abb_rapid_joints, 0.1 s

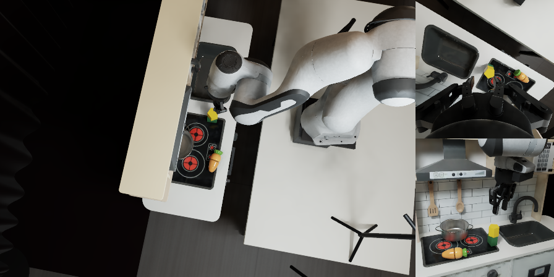R joints -14 -15 21 -159 13 150 103, 402 37 155, 10 3 -99, -45 89 -2, 48. Camera 354 466 1500, 3 -21 -98, -99 -17 0
MoveAbsJ [-14.4,-14.9,21.1,-159.0,13.2,150.4,103.2], vmax, fine, tool0;
g_MoveTo 48.0;

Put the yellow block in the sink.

MoveAbsJ [-14.4,-7.1,23.2,-158.3,11.2,155.4,105.7], vmax, fine, tool0;
g_MoveTo 62.3;
